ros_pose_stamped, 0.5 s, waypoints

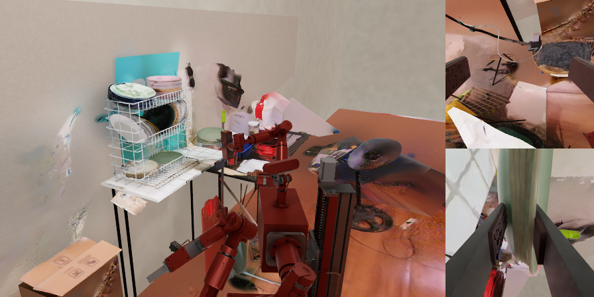R 349 -767 104, 43 -89 -16, 7 -14 99, 20. L 475 399 68, 75 -6 -66, -34 -89 -31, 94. Base. Head -60 15. Camera 249 1248 794, 4 -94 -34, -100 -4 0
right_pose: {position: {x: 0.3494, y: -0.7666, z: 0.1045}, orientation: {x: 0.741, y: 0.171, z: 0.144, w: 0.633}}
right_gripper: {position: 0.0200}
left_pose: {position: {x: 0.4754, y: 0.3991, z: 0.0685}, orientation: {x: -0.884, y: 0.224, z: -0.404, w: 0.071}}
left_gripper: {position: 0.0940}
base: {forward: 0.0000, left: 0.0000, turn_left: 0.000}
head: {pan: -1.042, tilt: 0.261}

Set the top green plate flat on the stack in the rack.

right_pose: {position: {x: 0.3530, y: -0.5927, z: 0.1238}, orientation: {x: 0.728, y: 0.155, z: 0.142, w: 0.652}}
right_gripper: {position: 0.0000}
left_pose: {position: {x: 0.4753, y: 0.3990, z: 0.0684}, orientation: {x: -0.884, y: 0.225, z: -0.403, w: 0.070}}
base: {forward: 0.0001, left: 0.0000, turn_left: -0.001}
head: {pan: -1.039, tilt: 0.261}
